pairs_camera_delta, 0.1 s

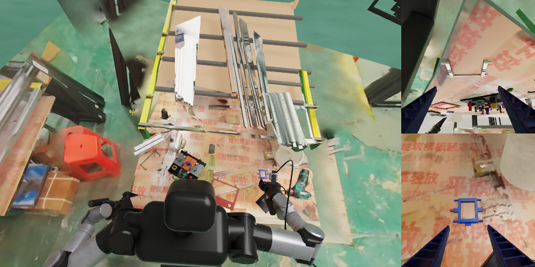R 427 298 1322, 3 -35 94, 100 5 -1, 64. L -373 428 1238, 42 15 89, -46 -81 36, 103. Camera 1379, 1 -42 -91

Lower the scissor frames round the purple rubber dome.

R: position x=+0 y=-1 z=+15 rotation rx=+0.0 ry=+0.0 rz=+0.1 grip=-1 | L: position x=+3 y=+3 z=+10 rotation rx=-0.1 ry=+0.2 rz=-0.1 grip=+1
